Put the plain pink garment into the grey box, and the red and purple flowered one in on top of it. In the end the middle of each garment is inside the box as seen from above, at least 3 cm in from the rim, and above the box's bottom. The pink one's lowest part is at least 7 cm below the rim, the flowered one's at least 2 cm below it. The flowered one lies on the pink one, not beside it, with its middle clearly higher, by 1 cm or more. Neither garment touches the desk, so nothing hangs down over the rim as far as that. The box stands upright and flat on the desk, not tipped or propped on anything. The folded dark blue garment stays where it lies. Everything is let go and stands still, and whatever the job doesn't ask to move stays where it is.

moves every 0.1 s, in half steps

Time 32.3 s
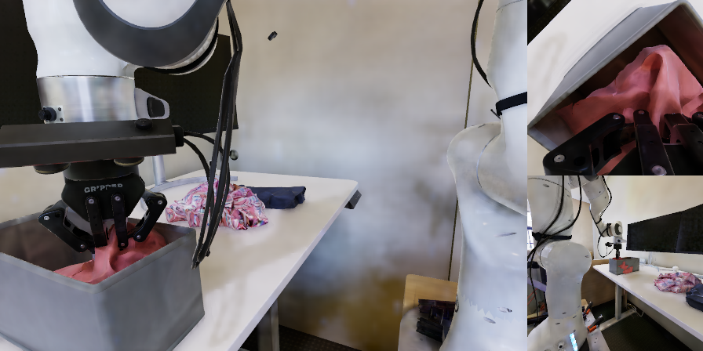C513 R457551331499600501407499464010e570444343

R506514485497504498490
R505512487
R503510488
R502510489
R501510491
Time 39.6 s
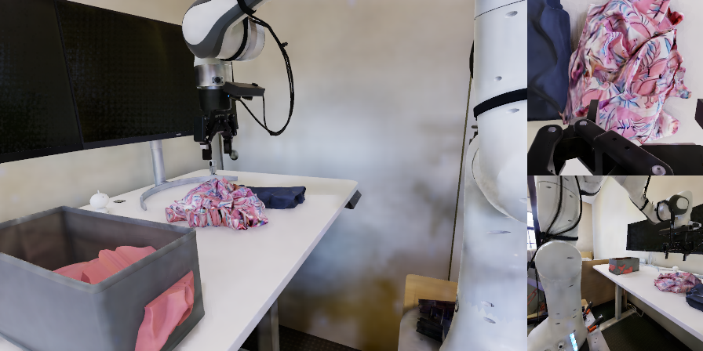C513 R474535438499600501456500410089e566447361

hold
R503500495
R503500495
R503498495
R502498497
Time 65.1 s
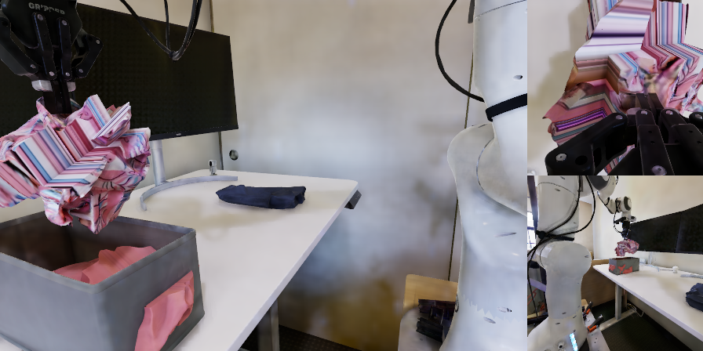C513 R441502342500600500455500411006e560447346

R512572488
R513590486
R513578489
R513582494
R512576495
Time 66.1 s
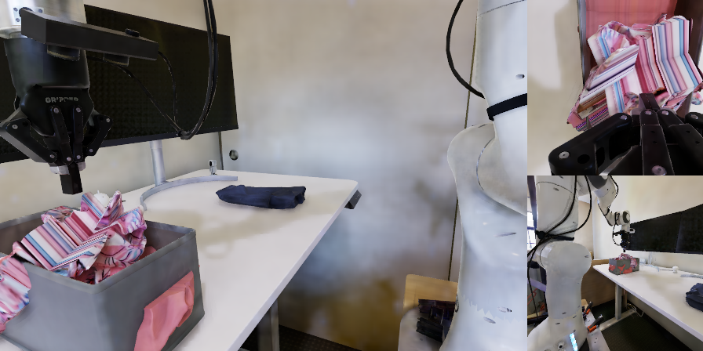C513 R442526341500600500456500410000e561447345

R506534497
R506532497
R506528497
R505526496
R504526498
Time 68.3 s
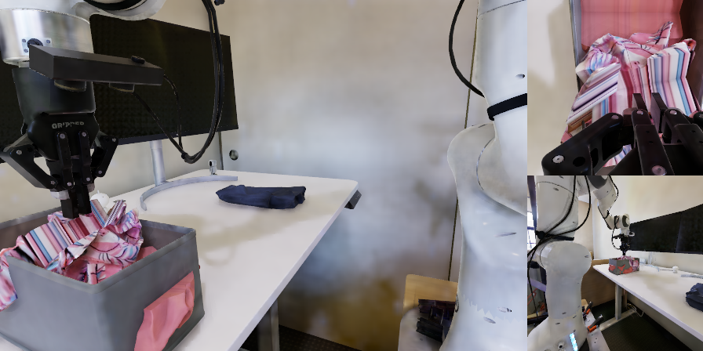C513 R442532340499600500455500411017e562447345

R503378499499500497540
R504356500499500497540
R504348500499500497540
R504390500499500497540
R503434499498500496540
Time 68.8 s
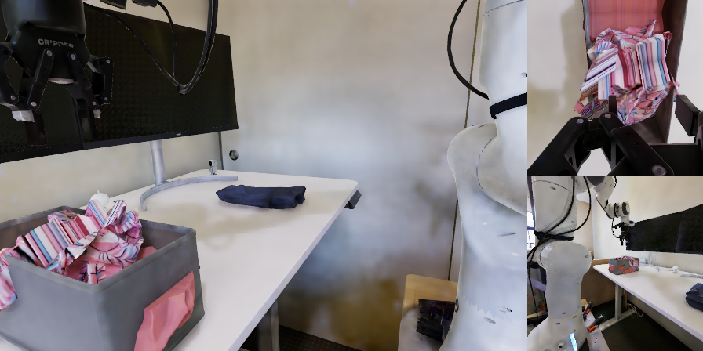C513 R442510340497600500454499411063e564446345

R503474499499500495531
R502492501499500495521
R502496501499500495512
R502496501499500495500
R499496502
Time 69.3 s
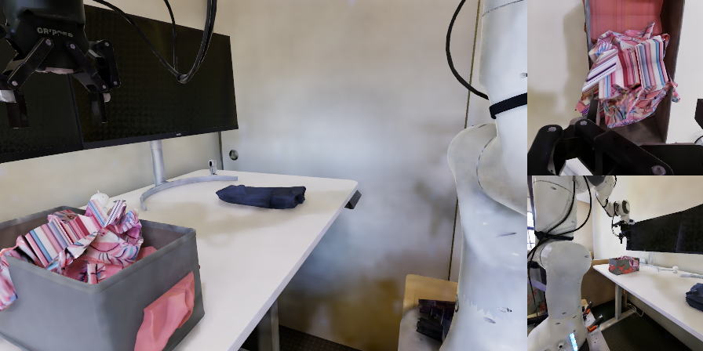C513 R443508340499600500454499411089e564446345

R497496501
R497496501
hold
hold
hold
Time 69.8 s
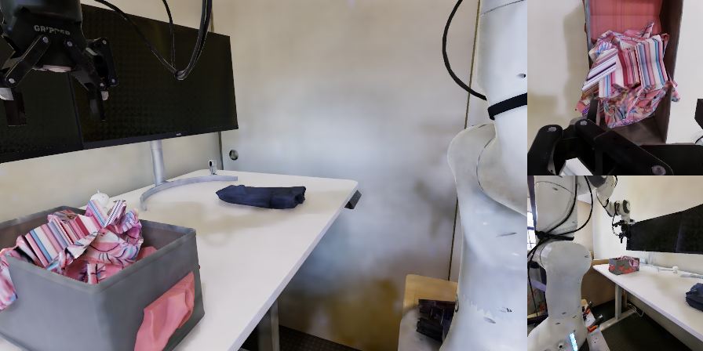C513 R442508340500600499454500411089e562447345

hold
hold
hold
hold
hold
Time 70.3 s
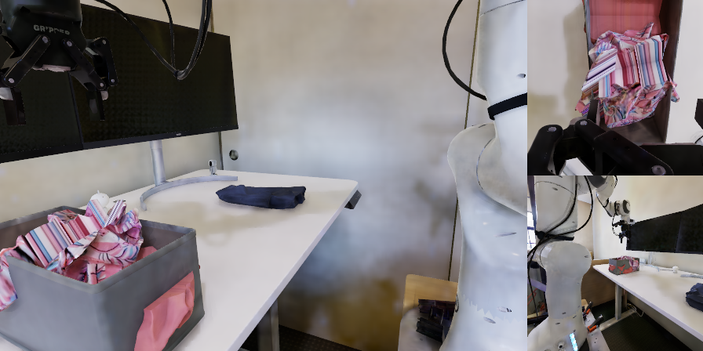C513 R442508340500600499454499411089e562447345

hold
hold
hold
hold
hold
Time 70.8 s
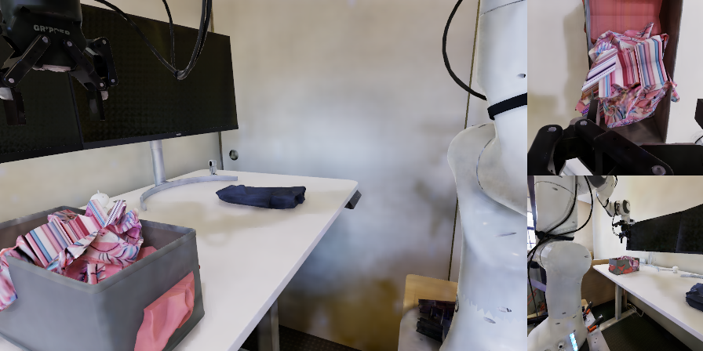C513 R442508340500600499454499411089e562447345

hold
hold
hold
hold
hold
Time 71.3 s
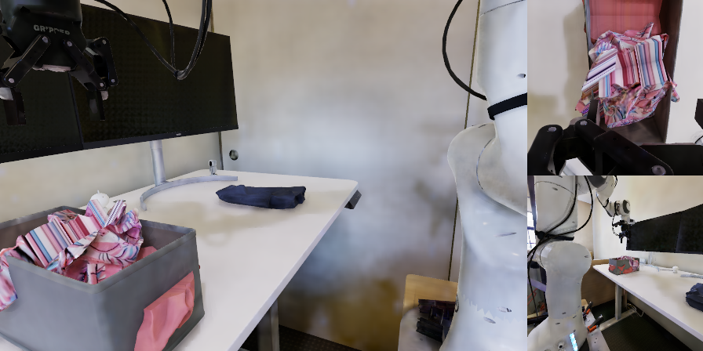C513 R442508340500600499454499411089e562447345

done
